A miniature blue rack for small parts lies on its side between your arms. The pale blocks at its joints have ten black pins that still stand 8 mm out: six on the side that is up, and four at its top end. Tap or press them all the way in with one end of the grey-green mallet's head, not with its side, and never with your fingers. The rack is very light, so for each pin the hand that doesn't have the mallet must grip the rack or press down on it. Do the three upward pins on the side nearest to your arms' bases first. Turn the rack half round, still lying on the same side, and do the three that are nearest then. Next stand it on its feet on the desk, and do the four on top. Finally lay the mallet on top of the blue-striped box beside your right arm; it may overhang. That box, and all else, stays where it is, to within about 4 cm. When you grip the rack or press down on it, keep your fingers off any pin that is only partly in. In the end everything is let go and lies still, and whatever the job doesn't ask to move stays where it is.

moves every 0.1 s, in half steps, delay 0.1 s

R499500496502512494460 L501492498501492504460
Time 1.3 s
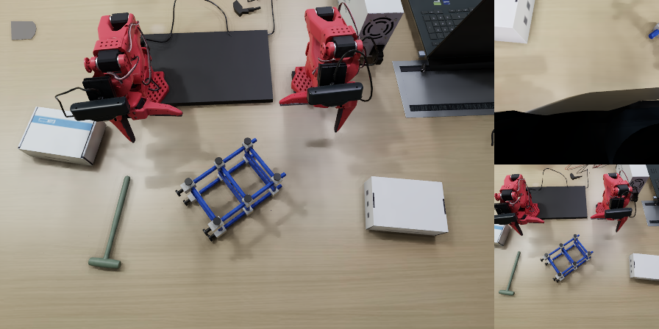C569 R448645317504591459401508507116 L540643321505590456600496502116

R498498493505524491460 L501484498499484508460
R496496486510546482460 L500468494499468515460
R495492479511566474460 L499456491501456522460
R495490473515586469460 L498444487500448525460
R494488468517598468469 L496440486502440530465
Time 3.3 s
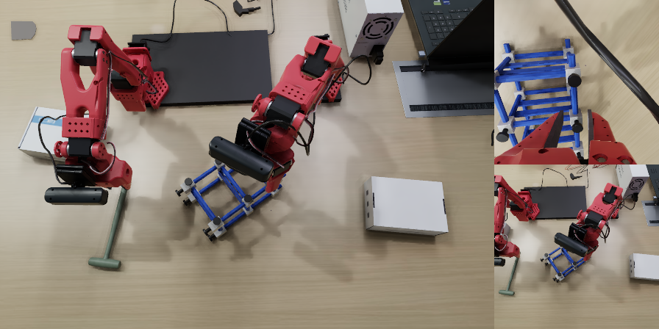C569 R440647293499600496599500489030 L506627289489597479443511581025

R497504501504504499500
R497502503
hold
hold
hold
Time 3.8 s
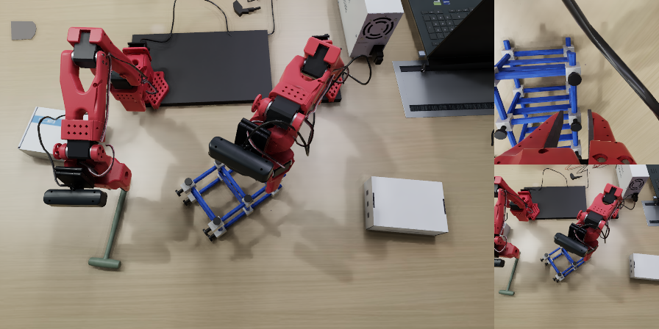C569 R439647293499600497599500488030 L506627288489597479442511581025

hold
hold
hold
R500504500 L500506500503500499500
R500508500 L500512500
R501516498 L499522497508500496500
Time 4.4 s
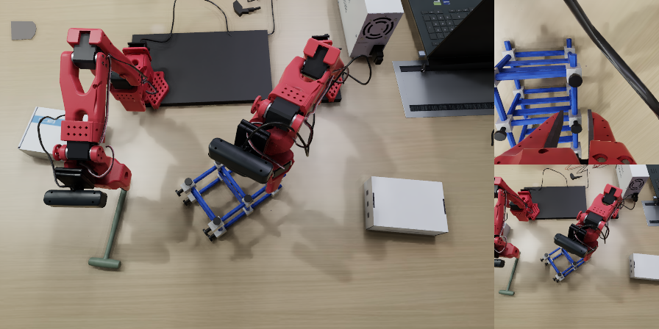C569 R439648294500600499599500487030 L506628289490597480442510581025

R500524500 L499532496510498495500
R500526500 L499536496510498495500
R501526503 L499530496508498496500
R499520502 L499524496505498498500
R501514503 L498514493503500499500
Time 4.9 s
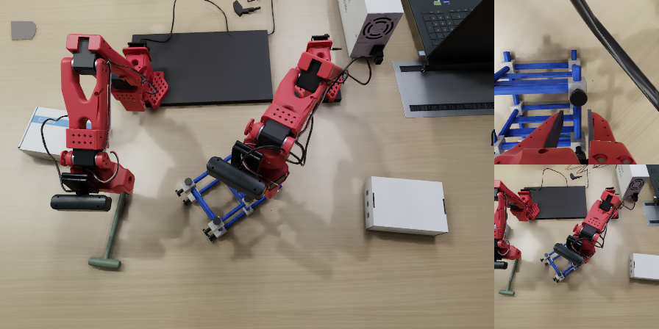C569 R439653293500600498599500488030 L506637288495599490441505581025

R501508503 L498504493
R499506502
R499506502
R501506503
R501506503
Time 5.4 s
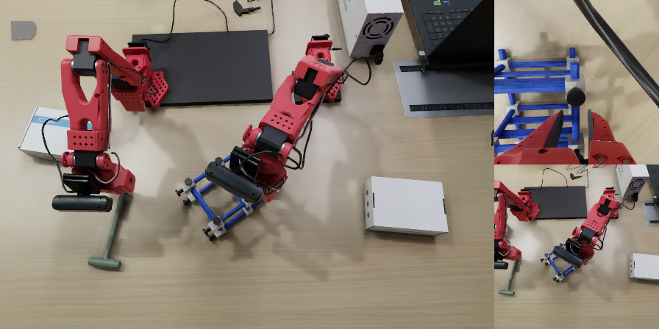C569 R439654293500600498599500488030 L506637288495599490441505581025

R499506502
R501504504
R501504503
R501504504
R499502504502500501470 L503500497497500501476
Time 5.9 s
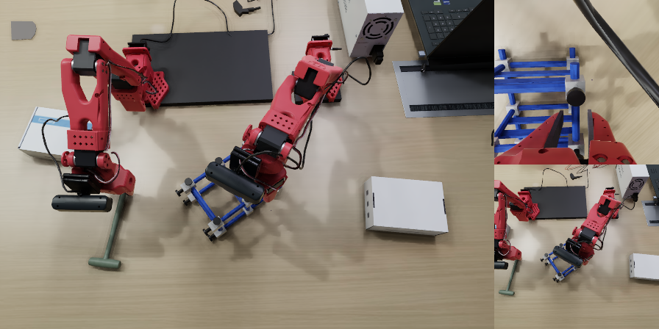C569 R439653292499600496599500486025 L506638288495599490441505581019

R497502503502500501470 L504500495497500501476
R501500504503498499481 L504500493497500501488
R497498501502498501490 L505498491
R497484501497494501490 L505498491
R499472502494490500490 L505496491
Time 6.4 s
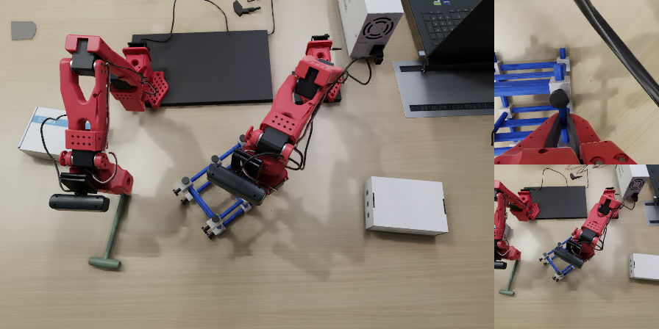C569 R438653293499600497599500488011 L506638287495599490441505580005

R501442498482478502490 L512496496497502501497
R501414492471470505490 L518496498498504499497
R505410491464458507490 L532500500498506499497
R506416494460448512490 L542500502497510497497
R513422492454438518490 L547500504499510497497
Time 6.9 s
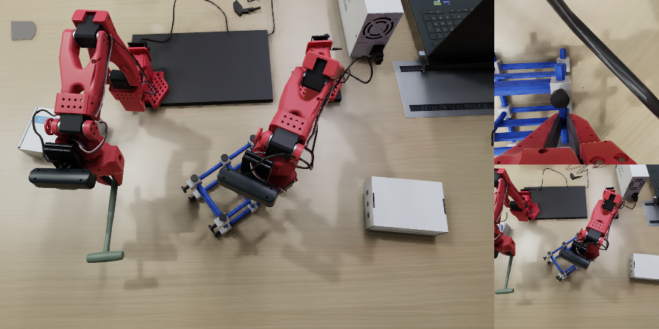C569 R439636293498597474598507518011 L512638287496599490445506583005

R515428493449430525490 L545500505499510497497
R517430493447430530490 L543500504499508497497
R517428489446434534490 L541500504499508497497
R521432488442438539490 L531500502
R523436489439440542490 L523500501498502499497
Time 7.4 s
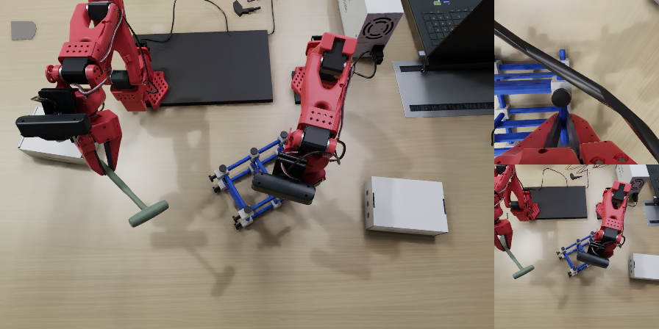C569 R444619291501572431558556560011 L523638288498599490451508587004

R529448489439444547490 L511498499
R534454486434446549490 L507500498
R536462487434452549490
R538464488433460547490
R536474487436470537490
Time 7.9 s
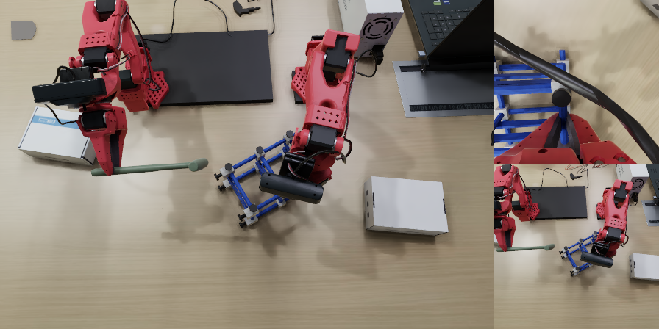C569 R453611287515527405501596528011 L523638288498599490451508587004

R536482487440476528490 L503498499
R526490492459486515490
R517498493477492507490
R510492497484496503490
R504492501493498502490
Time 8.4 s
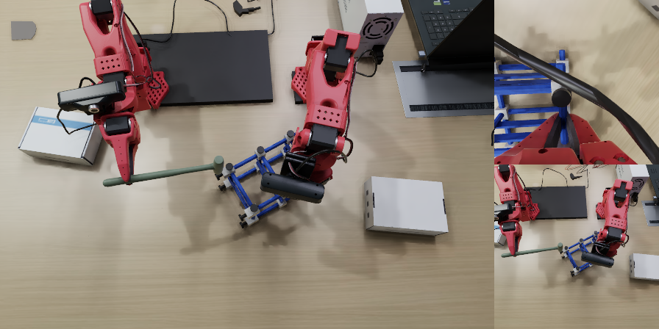C569 R458611285522505403489599502011 L524638288498599490452508587004

R502488501
R502486501
R502486501
R502486501
R500490500
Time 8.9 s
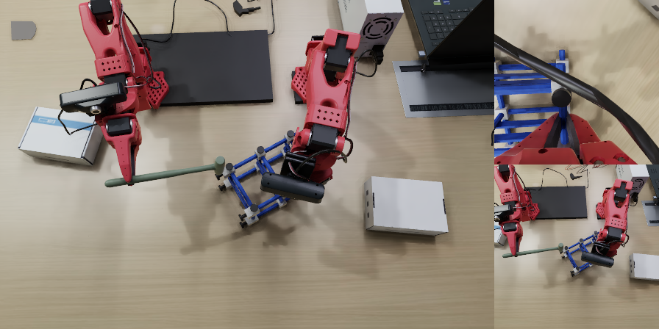C569 R458611285523504403489599502011 L524638288498599489452508587004

R500494500
R500494500
R500494500
R500496500
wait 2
R512504508498494499490
R523512519498486499490
R518524515500490500490
R507534504
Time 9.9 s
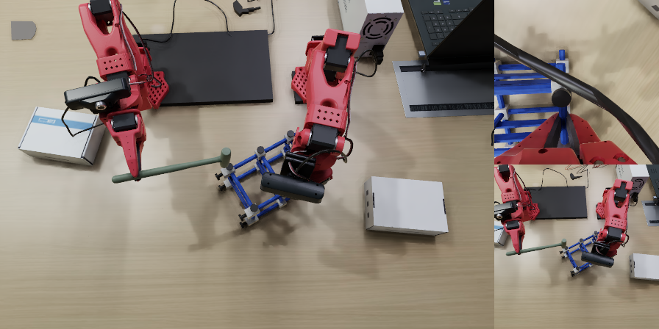C569 R462611288528500404490599497011 L524638288498599489452508587004

R502540501503500503490
R499550502504500506490
R499550502503500510490
R499548502502500511490
R497540501507500511490
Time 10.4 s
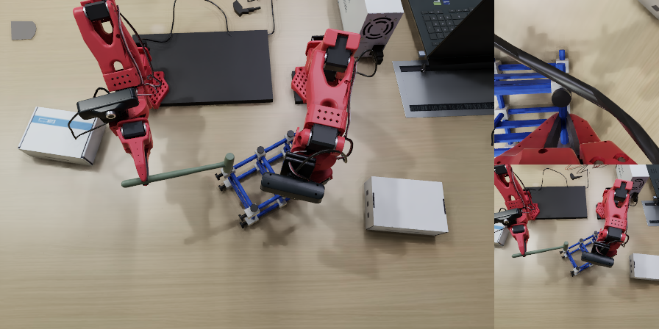C569 R462617287529494404487599490011 L524638288498599489452508587004

R497530503510502508490
R501504504513498498490
R505480504518498491490
R537470504513484494490
R569460503503470497490
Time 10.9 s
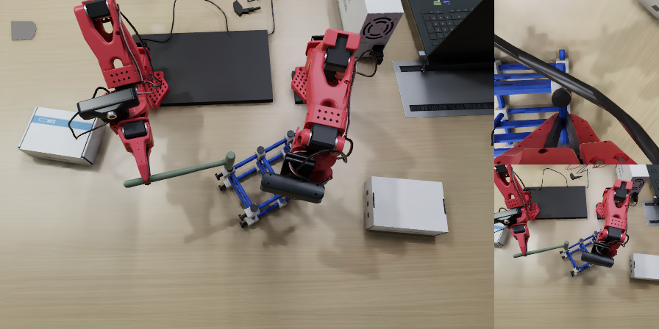C569 R465615288534502406487599498011 L524638288498599489452508587004

R575474503501468496490
R573496502503472499490
R540518501504484499490
R509518499
R498536499504500501490
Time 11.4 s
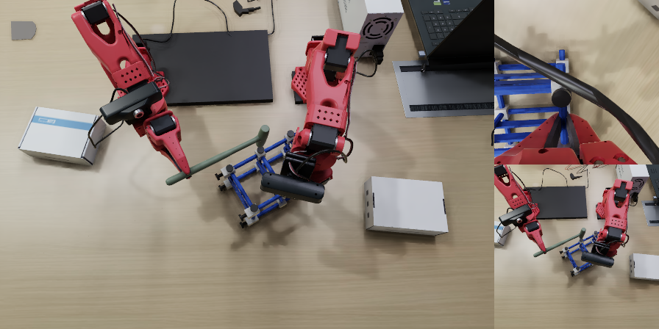C569 R480612289552499415490599493011 L524638288498599489452508587004

R498548499502500505490
R496550501501502509490
R497548501500502513490
R496538501502502511490
R495528502507502509490
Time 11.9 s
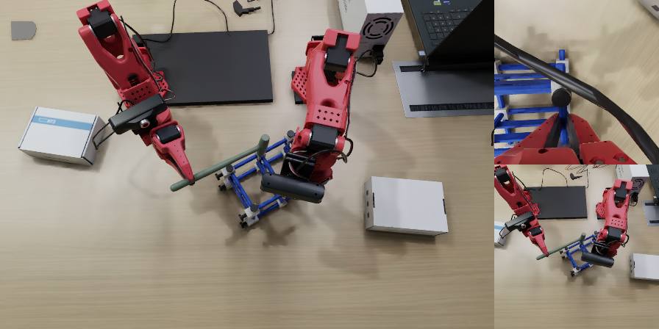C569 R480617289552494415489598486011 L524638288498599489452508587004

R499504502515500501490
R503480503517498493490
R538468507514486496490
R571460510504474499490
R581474511501472498490
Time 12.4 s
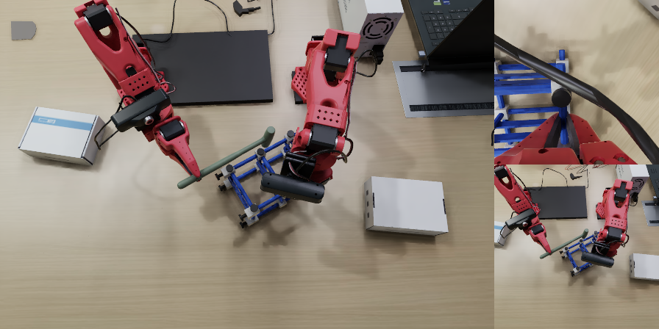C569 R489611290563500422490599492011 L524638288498599489452508587004

R577496510503476499490
R543518504504486501490
R511520499
R499534497
R496548499502502505490
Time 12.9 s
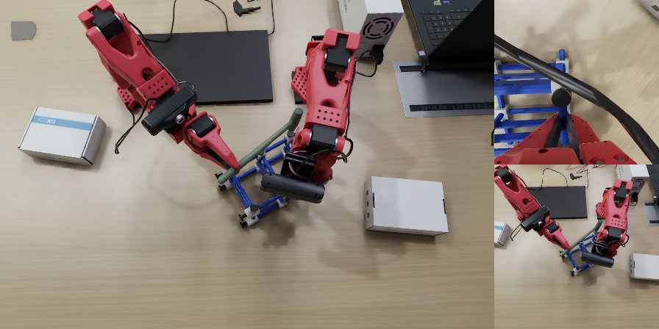C569 R498613291570498428492599490011 L524638288498599489452508587004

R496552499499502508490
R496548499496500511490
R496538501501502511490
R496528501505500510490
R496506501511502504490
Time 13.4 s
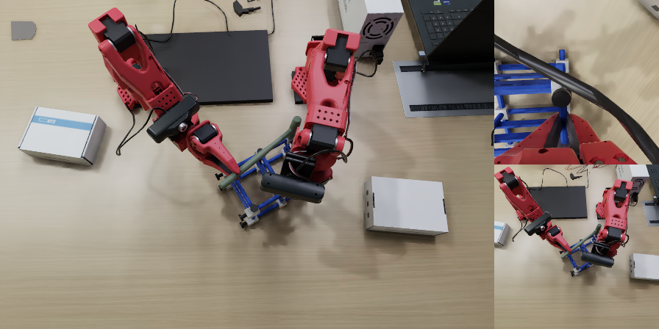C569 R498617291570494429492598484011 L524638288498599489452508587004

R496484501518500498490
R482476498515506499490
R468468495505510498490
R429478490504524499490
R398484488506536502490
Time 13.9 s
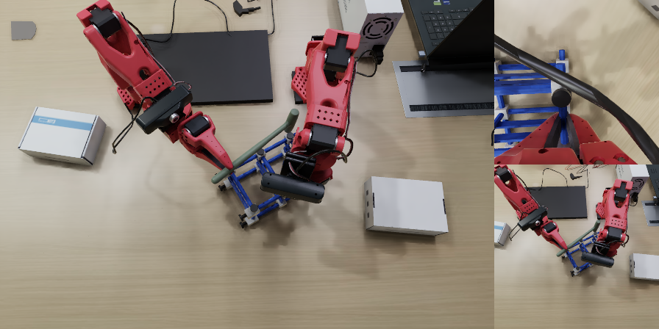C569 R488609290562498421491599491011 L524638288498599489452508587004

R380496486506544502490
R373506488506550502490
R372516492510554501490
R373518494510558501490
R372522496513560500490
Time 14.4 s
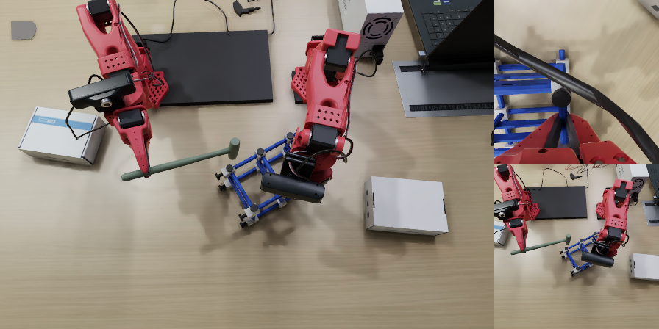C569 R458608288523500403488599497011 L524638288498599489452508587004

R371524500515562499490
R400524502513548498490
R426520500511536498490
R462516500508518496490
R489512501505506498490
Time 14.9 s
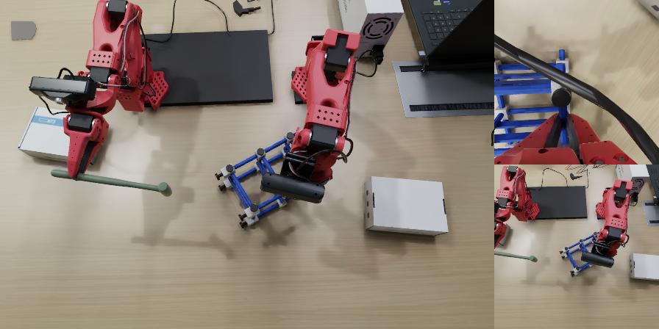C569 R436612287486509401489599511011 L524638288498599489452508587004

R497506501
R498506499
R498506499
R496506501
R497504501
R498504499
R498504499
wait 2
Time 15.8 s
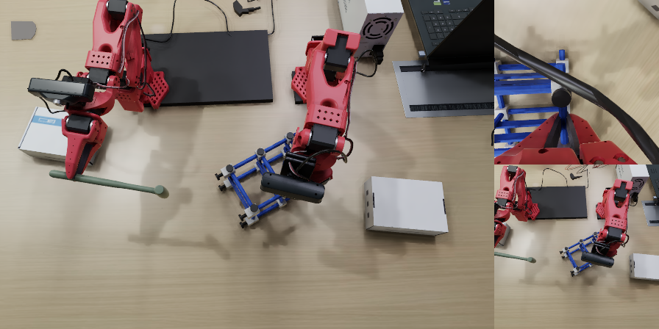C569 R436613287486510402490599511011 L524638288498599489452508587004

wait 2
L500500500500502500521
L499500502502502501521
L499488504500500500516
L499476508
L497456509501512498500
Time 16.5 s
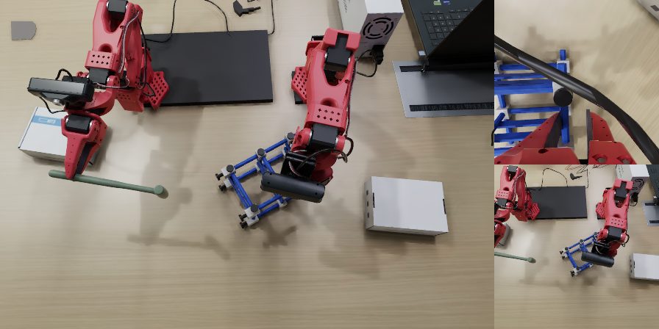C569 R436613287485509402490599511011 L524636289498599489452509587024

L493446508501522498500
L480466510498556495500
L469490515499586491500
L462500519499600489500
L464502519498604489500
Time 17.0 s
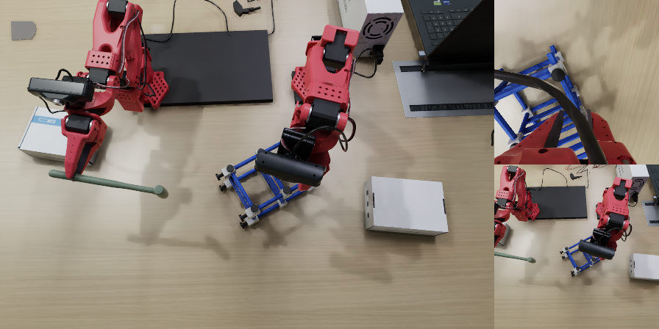C569 R436613287485509402490599511011 L518627292496599486518514597024

L464504519498606489500
L462504519496606488500
L460504518496606488500
L463504517496604488500
L463504517494606487500
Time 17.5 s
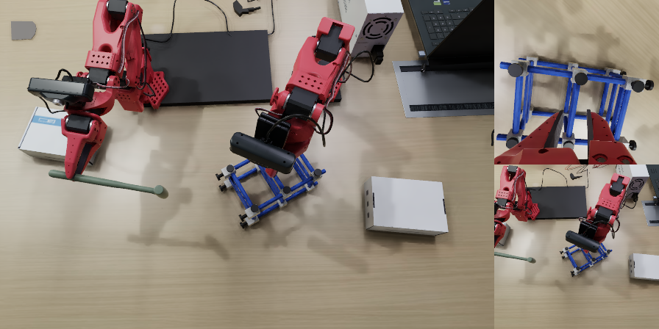C569 R436613287485510402490599511011 L511628296494599487588511545024

L463504517493606489500
L461502514491604489500
L459504514491606489500
L461506516492608487500
L463504517492606487500
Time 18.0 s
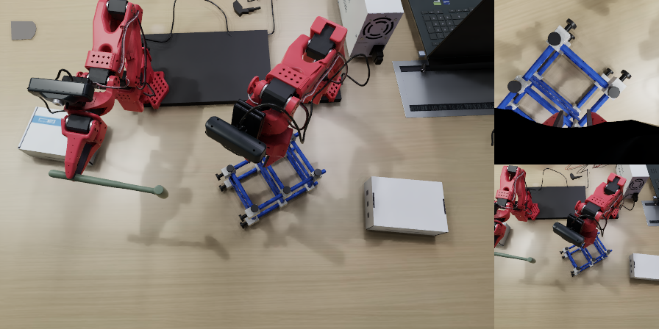C569 R436613287485510402490599511011 L501627300489598485580499440024

L468512514498586487500
L476524515505568487500
L485540512512538485500
L493548508518512485500
L496542507515504486500
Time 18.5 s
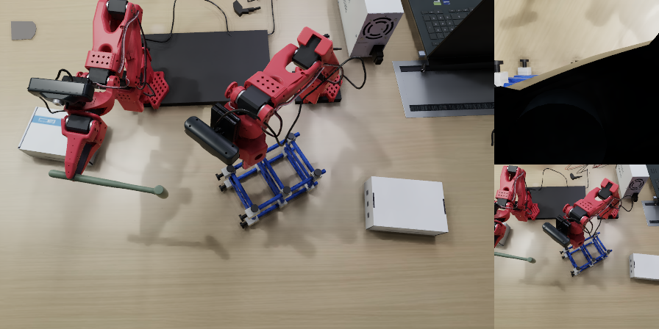C569 R436613287485510402490599511011 L498635301495600494551497414024

L496528507511504491500
L496516507506504494500
L498508506503504497500
L498504506
L498504506
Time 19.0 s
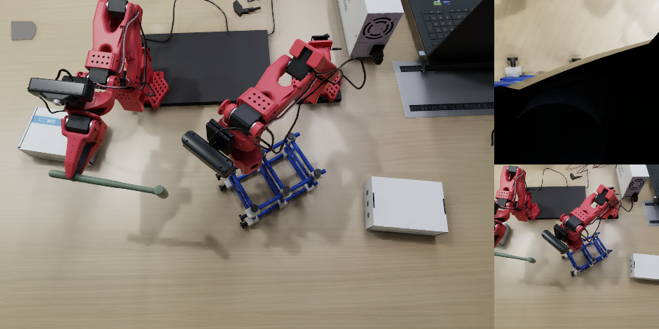C569 R436613287485510402490599511011 L497637301497600497550499414024

L497504508
L497504508
L498504506
hold
hold
hold
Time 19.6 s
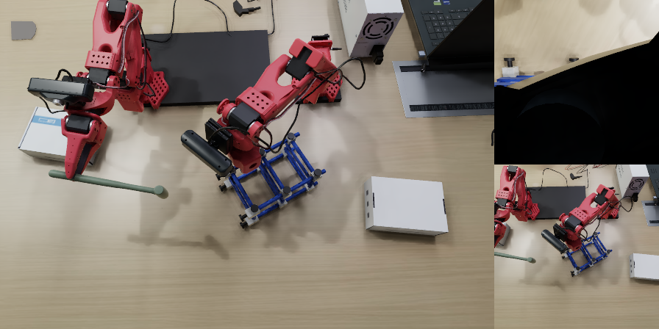C569 R436613287485510402490599511011 L497638302498600498549499413024

hold
L499500502501500498477
L499500504503500499476
L499500504501500498487
L499498504500500500495
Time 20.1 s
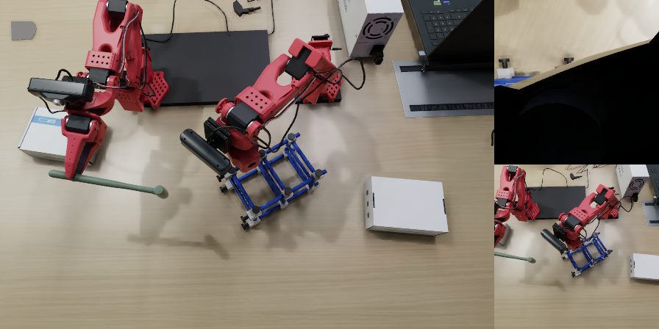C569 R436613287485510402490599511011 L497638302498600498549499413006

L499494504500500500495
L499492504500500500495
L504486501499486502495
L509482499497472503495
L516482491497448503495
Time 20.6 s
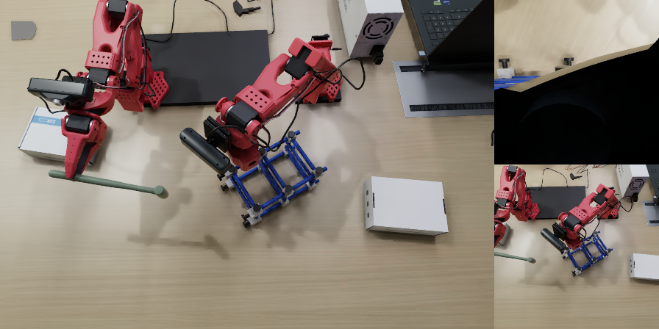C569 R436613287485510402490599511011 L498637303499600499554500416006

L524486485499426502495
L532490481502410501495
L534492482502406501495
L536494483502406501495
L536494483500406500495
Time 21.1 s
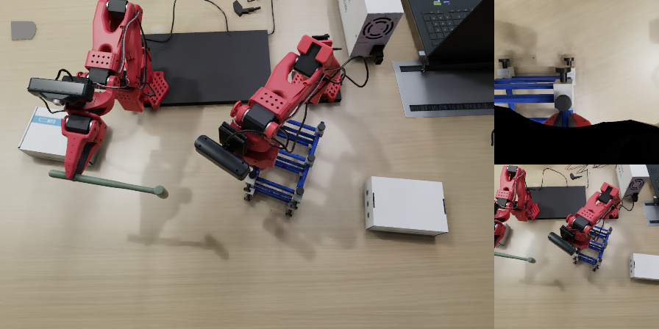C569 R436613287485510402490599511011 L504636300500600501598500479006

L534494482497406501495
L534494482497404501495
L532494479497404501495
L532494479496404501495
L534496480496408501495
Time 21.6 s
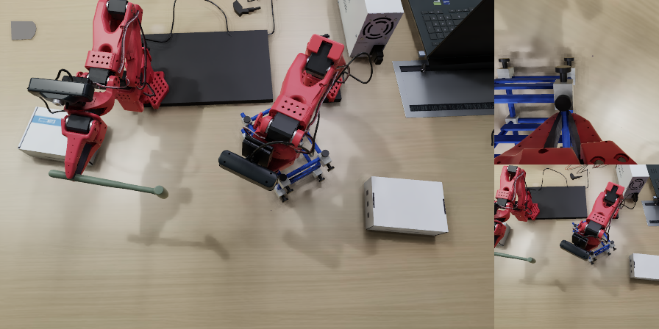C569 R436613287485510402490599511011 L512636296501600502579498561006

L534494480496408501495
R506498500500498500490 L534494480496406501495
R513498498498494499490 L534494480496406501495
R533496497497484501490 L533494478496406501495
R553492495496474501490 L533496478496408501495
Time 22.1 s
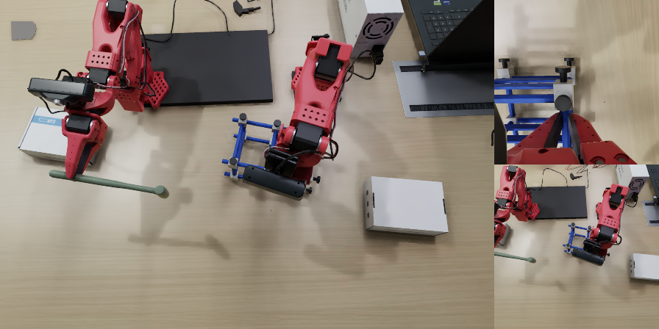C569 R439612287492509401489599510011 L521636291501600501497499600006

R568490492494468500490 L531498483497420501495
R577488491491464501490 L526500486497430501495
R575488492492466499490 L518506489498452499495
R568484494490470499490 L511510491500472500495
R548486495494478500490 L506508494498486499495
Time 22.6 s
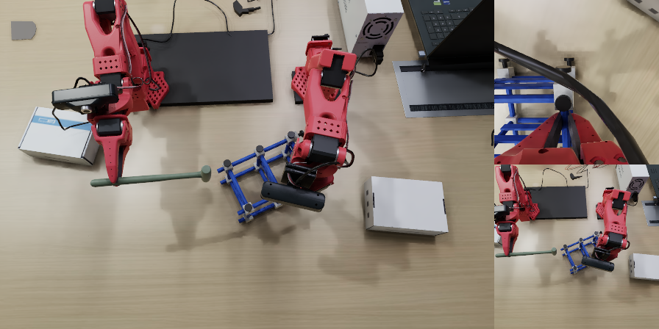C569 R457611285520505402488599502011 L525638289501600503455498589006

R531488496496486499490 L506504494496492501495
R515490499496494499490 L504504493496494501495
R508494501 L504502493496494501495
R504494499 L504502493497494501495
R504494501 L504502493497494501495
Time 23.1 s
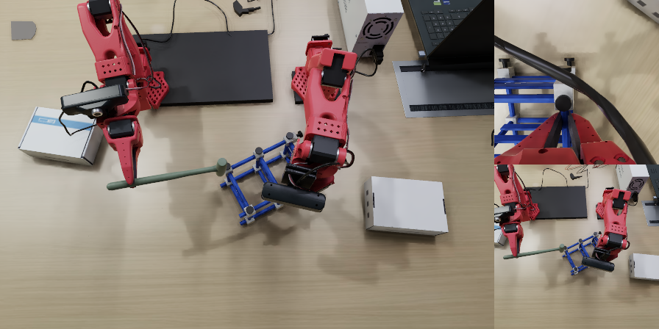C569 R459611285524504403488599501011 L525638289501600502455498589006

R504494501 L504502493497494501495
R504494501 L504502495
R504496501 L503502497
R502496501
hold
